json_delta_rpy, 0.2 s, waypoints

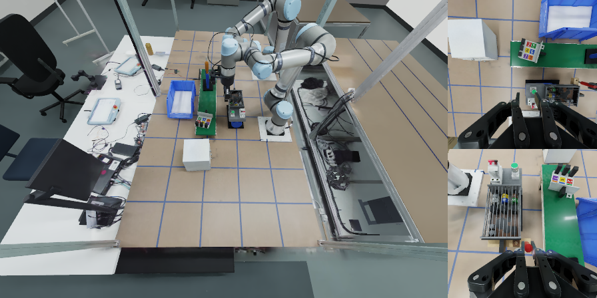R 409 64 188, -1 34 -94, 100 5 0, 17. L 418 389 342, 0 0 -100, 5 -100 0, 38. Camera 461 1142 1032, -4 -49 -87, -100 0 5

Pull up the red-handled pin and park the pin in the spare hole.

{"right": {"position": {"x": 5.1, "y": 0.0, "z": 1.8}, "rotation": {"roll": -0.3, "pitch": 0.4, "yaw": -0.4}, "grip": 0.00}, "left": {"position": {"x": -0.5, "y": -0.3, "z": -0.6}, "rotation": {"roll": 0.2, "pitch": -0.4, "yaw": -0.1}}}
